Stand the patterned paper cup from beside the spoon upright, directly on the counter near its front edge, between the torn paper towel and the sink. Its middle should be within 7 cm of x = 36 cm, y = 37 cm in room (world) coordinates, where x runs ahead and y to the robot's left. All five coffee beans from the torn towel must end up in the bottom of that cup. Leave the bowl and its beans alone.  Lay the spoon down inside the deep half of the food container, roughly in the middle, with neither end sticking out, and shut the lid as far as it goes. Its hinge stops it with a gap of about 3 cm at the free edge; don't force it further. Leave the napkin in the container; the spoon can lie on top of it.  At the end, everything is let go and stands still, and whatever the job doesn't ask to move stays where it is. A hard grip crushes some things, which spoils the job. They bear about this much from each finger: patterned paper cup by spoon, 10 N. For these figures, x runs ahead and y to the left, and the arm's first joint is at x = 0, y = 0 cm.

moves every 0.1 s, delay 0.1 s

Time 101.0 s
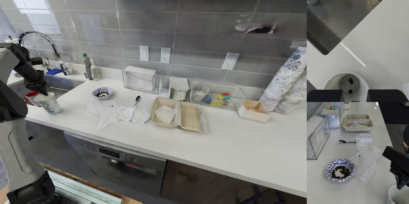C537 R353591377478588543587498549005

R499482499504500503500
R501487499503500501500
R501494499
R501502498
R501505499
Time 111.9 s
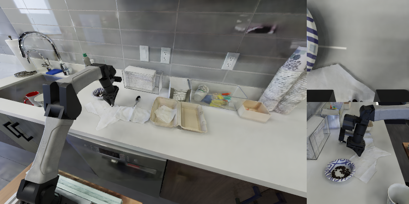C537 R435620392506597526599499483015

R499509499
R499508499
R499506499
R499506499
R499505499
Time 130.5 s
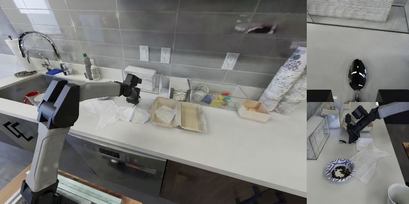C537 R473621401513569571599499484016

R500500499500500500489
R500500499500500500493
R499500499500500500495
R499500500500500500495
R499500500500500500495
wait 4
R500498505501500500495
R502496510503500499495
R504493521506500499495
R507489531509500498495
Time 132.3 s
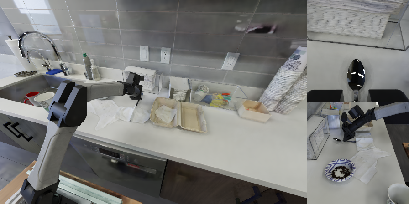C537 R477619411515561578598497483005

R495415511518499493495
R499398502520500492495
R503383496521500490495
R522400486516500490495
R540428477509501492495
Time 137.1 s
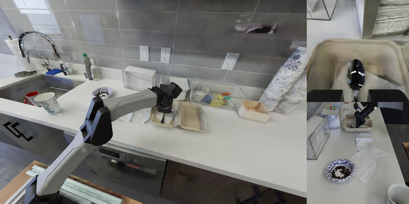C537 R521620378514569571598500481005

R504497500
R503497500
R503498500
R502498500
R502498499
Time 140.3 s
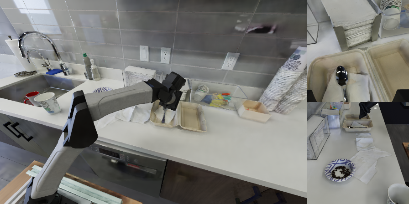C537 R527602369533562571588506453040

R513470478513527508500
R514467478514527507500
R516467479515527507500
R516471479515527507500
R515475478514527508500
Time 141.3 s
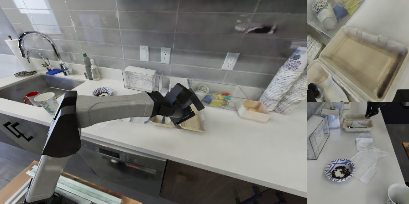C537 R536604351555563555539538416040

R515483477516527506500
R516486478516527505500
R515488478516526505500
R515488479515525504500
R514487481514523503500
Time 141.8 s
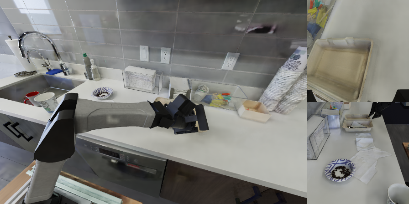C537 R541610342562565544507551415040

R512482486512518501500
R509479491510514499500
R507475496508509497500
R505475498507506496500
R504474499506504496500
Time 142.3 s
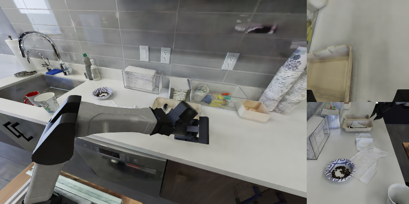C537 R543613337566565538490557419040

R503475498505504496500
R503475498504503496500
R502475498504503496500
R502478498503503497500
R502485499502502498500
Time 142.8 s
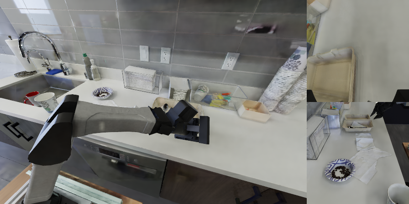C537 R544609337568563538489560421040

R502494500
R501501500
R501502500
R501502500
R501502500
R501502500
R501502501
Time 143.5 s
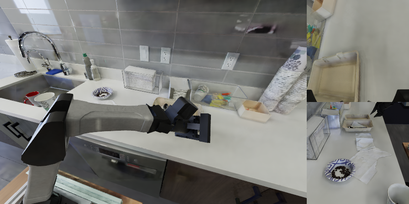C537 R544605337570561538489562422040

R500503500
R499506500
R498508500
R498508500
R502509501498500502500
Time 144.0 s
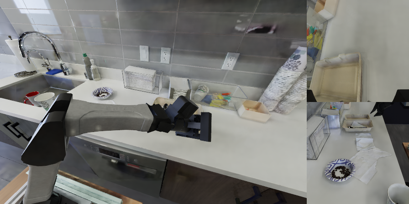C537 R545604337570560538489562422040

R506510502496500503500
R513515504493500504500
R517521505490499506500
R515527505490499507500
R509531504490499507500
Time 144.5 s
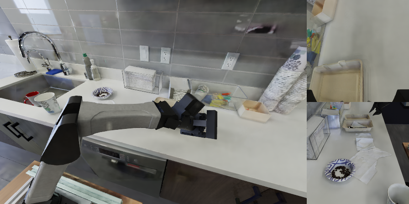C537 R551604338570562535487559420040

R501530503492498507500
R499526505493497505500
R500521508495497503500
R502517509496497502500
R501515510497497501500
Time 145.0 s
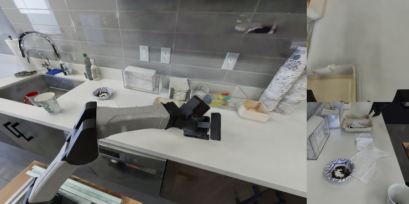C537 R555610338567568530483554417040

R501516510497497501500
R501516510497497501500
R502516510498497501500
R500515509498497501500
R498513507498497501500
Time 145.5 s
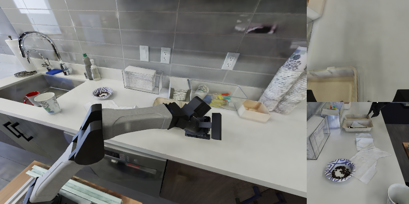C537 R557612339567568530483553417040

R497511507498497501500
R497510507498497501500
R497510507498497501500
R497510507498497501500
R497510506498497501500
R498508504
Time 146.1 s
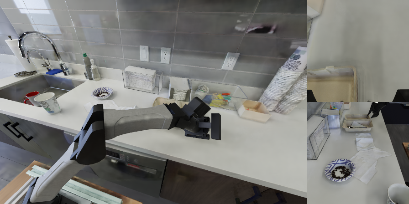C537 R556614340566568530484553417040

R499504502
hold
R501498500
R501498500
R501498500
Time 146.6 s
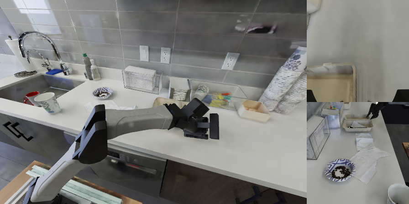C537 R556616341565569530485551416040

hold
hold
R500500499500500500460
R500500499500500500460
R500500499500500500475
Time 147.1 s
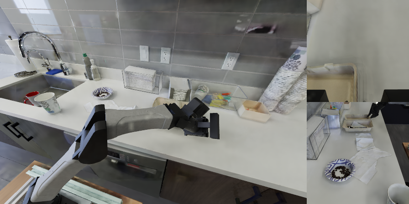C537 R556615341566569531485552416014

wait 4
R500494499500500499498
R500488499501500498498
R500487500500501496498
R501486500500501494498
R502484500499502490498
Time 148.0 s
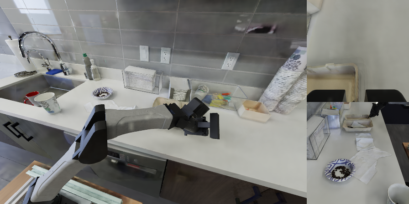C537 R556616341566569531485552416002

R502481499497502486498
R502477499496503484498
R503475499495503482498
R503473499495504481498
R503472499494504480498
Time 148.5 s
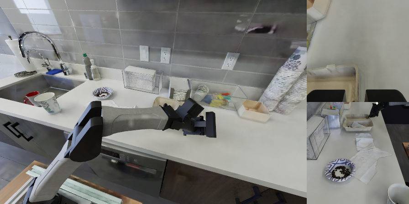C537 R557615341574562527489551415002

R503472499494504479498
R503471499495504479498
R503472498495504479498
R502471498495504479498
R501471498495504479498
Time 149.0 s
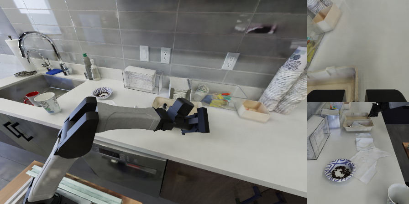C537 R558613341585548521495547412002

R500471498495504479498
R499471498495504480498
R498471499495504480498
R496471499496504480498
R495470499496503480498
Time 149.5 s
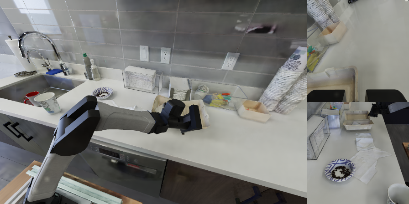C537 R559610341594531515501542409002

R494470500496503480498
R493470500496503480498
R492470500496503480498
R492471501496503480498
R492473500497503480498
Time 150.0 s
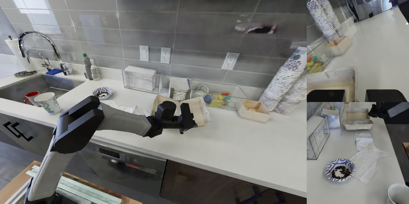C537 R559606341599513512506537407002

R492475500497503480498
R492478498497503480498
R493482497497503480498
R492487496497504481498
R491490496498504482498
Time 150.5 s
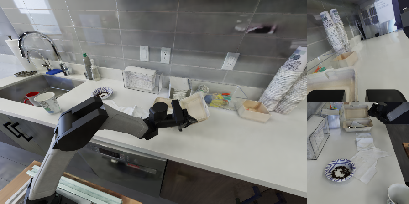C537 R557599343599492511513530405002

R492492495498503487498
R493494495499503492498
R494496495500502495498
R495499496500502497497
R495500497501502498498
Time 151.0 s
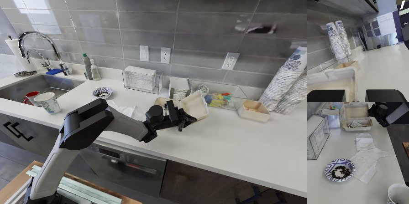C537 R557597342598481510515526405002

R495501497
R496501498
R497501499
hold
hold
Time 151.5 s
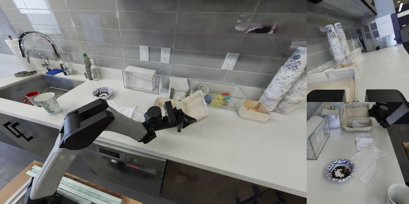C537 R556597341597479508514526404002

hold
hold
R500500501500499500540
R500500501500499500540
R500500501500500500540
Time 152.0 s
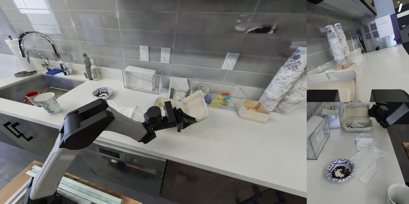C537 R555597341597479508514526405021

R500501501500499500540
R500501501500500500524
R500501501500500500512
hold
hold
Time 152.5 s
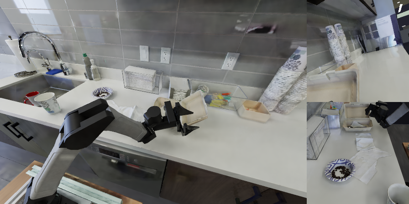C537 R555597341597478508514526405074

hold
R504502500500497501500
R508504501500494502500
R514505502501488504500
R520507506501482506500
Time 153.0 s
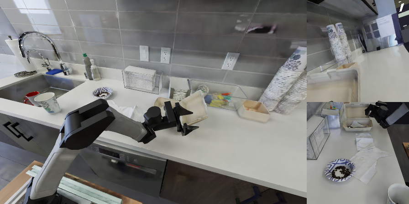C537 R555597342597479511516526405074

R523508505502479509500
R522507508504476511500
R516507513505474512500
R512508516506472513500
R508508517506472514500
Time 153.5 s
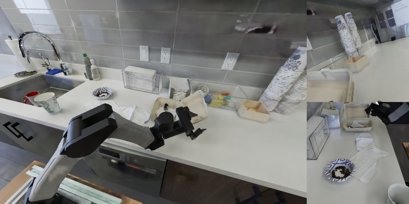C537 R563600342594485531534530411074

R505508516507472516500
R502505513507473516500
R500503512508473516500
R497502511508473516500
R496502510508473517500
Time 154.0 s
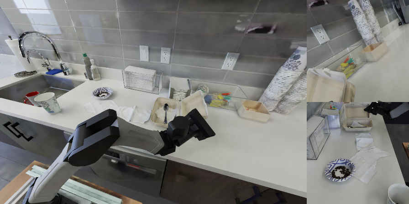C537 R566601345583493556553542426074

R494501510507473517500
R493500509507473516500
R492498510507472515500
R491497511507472514500
R489496512506471512500
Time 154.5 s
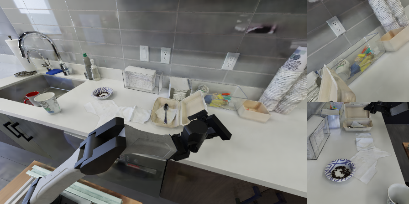C537 R567599349564496577566554448074

R486496512505472510500
R486497508503478509500
R484498505502480509500
R484498502501481508500
R486497500502481507500
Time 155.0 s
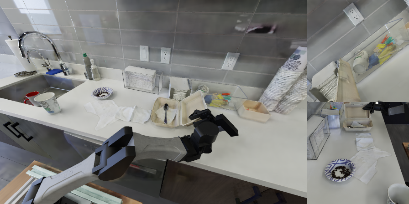C537 R564599354541494591575559471074

R486497498501483507500
R486498496500484507500
R488497495499488507500
R491496494499492507500
R494496493499495507500
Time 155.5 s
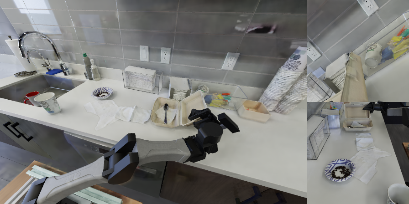C537 R560599356525492597578560485074

R496496493500497506500
R498495493500498505500
R499495493500498504500
R500495493500499503500
R500495495
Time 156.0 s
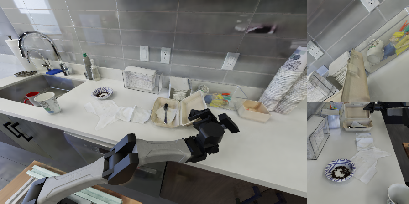C537 R559598355522494597576563487074

R500499498
hold
R499499502
R499498502
R499498502
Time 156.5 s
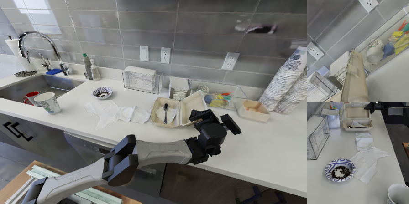C537 R559598353522494597575565487074

R500498501
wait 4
R500498500500500499468
R500498500500500499468
R500499500500500499483
hold
hold
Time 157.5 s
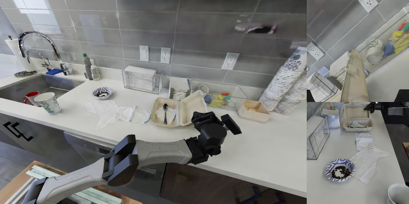C537 R559598353522494597575565487043

hold
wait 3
R498496501499499495500
R496494501498499490500
R494491501498499486500
R491487502497499483500
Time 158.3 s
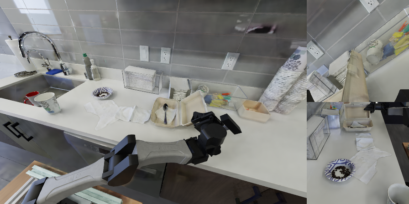C537 R560599353522494597577562486043

R488480502498499480500
R486471503498498475500
R485469505498498473500
R485472505497498473500
R484474506497498474500
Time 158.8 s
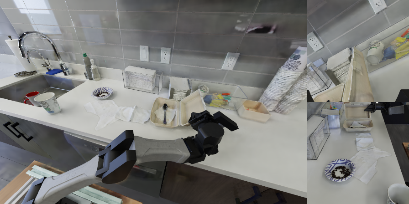C537 R557598353521495598586548484043

R483475506497498474500
R482476506497498474500
R481478506497497474500
R481480507497497475500
R481481507497497475500
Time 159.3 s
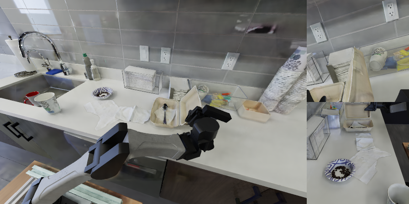C537 R554594354519495598595524483043

R480483507496498475500
R480484507496498476500
R480486507496498476500
R481486507497498476500
R480486506497498476500
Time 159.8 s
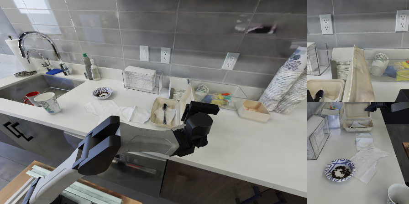C537 R549592355517496598599500483043

R480486506497498476500
R480486506497498476500
R480486506497498476500
R479487506497498474500
R478487506497498473500
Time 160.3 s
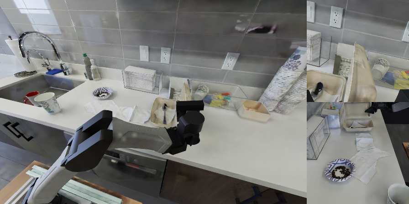C537 R544593356515497599596477485043

R477486506496499470500
R477485506496499469500
R482483505498499475500
R485484504498499476500
R486487503499500478500
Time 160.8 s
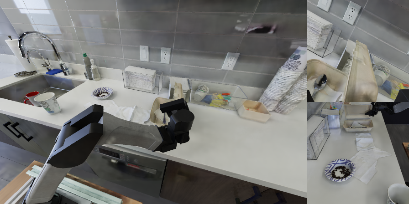C537 R538593358512500599587451489043

R485489502499500479500
R486488503499500482500
R487486503499500482500
R486485503499500482500
R486486502499500482500
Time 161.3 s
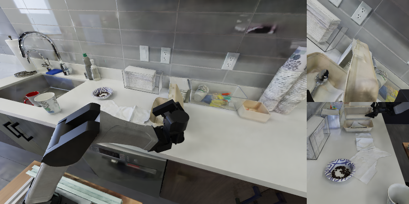C537 R535595358510501599577436493043

R489486502500501486500
R492486501501501489500
R494486500501501492500
R494486500501502494500
R494486500501502495500
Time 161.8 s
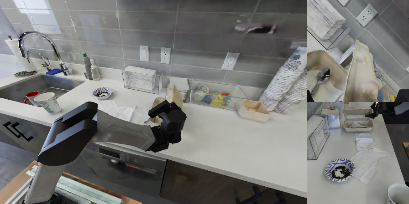C537 R533595359509501600570429494043

R494486500501502496500
R496486501502501496500
R499490501501501497500
R500497500
R501502499
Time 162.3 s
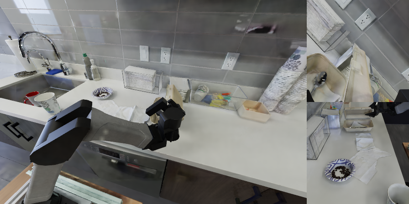C537 R531591359510500599567426493043

R500503499
hold
hold
hold
hold
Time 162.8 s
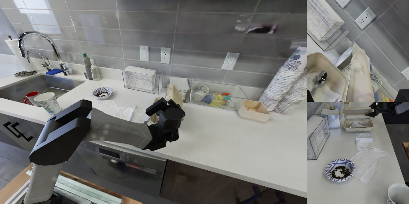C537 R531591359511500599567426493043

R500500500500500500531
R500500500500500500531
R500500500500500500518
hold
hold
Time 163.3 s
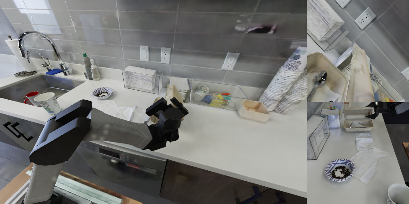C537 R531591359511500599567426493074

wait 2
R496498500500499503500
R492496501501499506500
R486493501501498510500
R482492502501497514500
R479491503501497517500
R477494503500496519500
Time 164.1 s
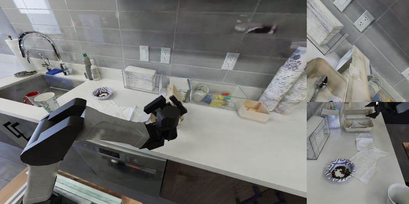C537 R528588358510499599570429492074

R475498503499496521500
R475501502499495522500
R475504502499495523500
R474505503498496524500
R474509504497496525500
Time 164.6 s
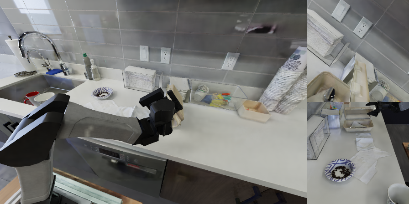C537 R521583359509499600580441493074

R475511506496497524500
R481513505496497520500
R485517504496498519500
R488519503496499518500
R489519503496499518500
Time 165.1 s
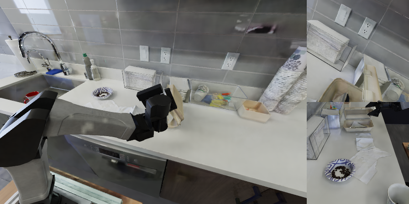C537 R514583360506503600589455496074

R489519503496500517500
R490520503495500517500
R491520502495500517500
R492519502495501516500
R495516501496501513500
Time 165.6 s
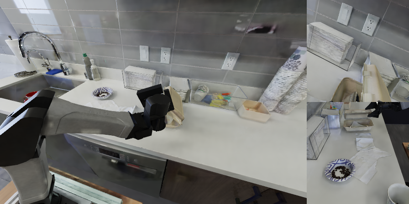C537 R511585361504505600593463498074

R497513500497501511500
R498511500498501509500
R498510500498501508500
R498509500498501508500
R498509500498501507500
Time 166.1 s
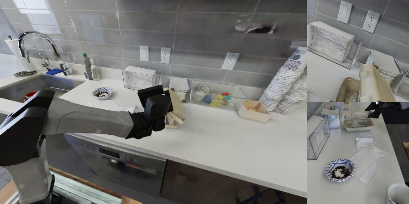C537 R510587362504508600595468499074

R498508500498501506500
R499506500499500504500
R500505500499500503500
R500503500
R501502500
